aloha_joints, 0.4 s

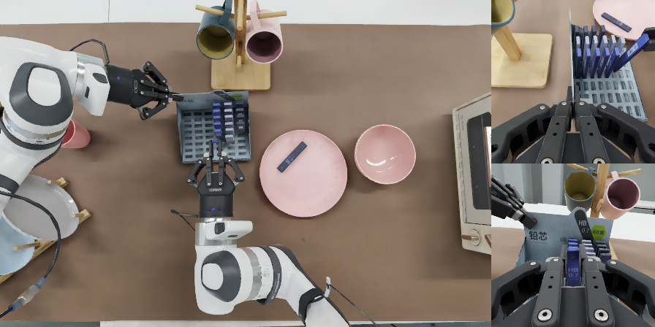R joints 55 25 -3 -115 -115 118 140, 565 65 131, 100 2 -9, 3 -100 8, 18. L joints -1 29 -12 -91 -52 117 108, 681 156 129, 1 -77 -64, -100 -1 0, 3. Camera 439 -1 854, 12 0 -99, -1 -100 0
[-0.023, 0.513, -0.212, -1.595, -0.906, 2.037, 1.887, 0.04, 0.961, 0.439, -0.052, -2.000, -2.013, 2.053, 2.444, 0.20]

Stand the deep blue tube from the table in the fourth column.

[-0.023, 0.521, -0.206, -1.583, -0.893, 2.026, 1.876, 0.00, 0.958, 0.454, -0.053, -1.985, -2.015, 2.061, 2.448, 0.00]
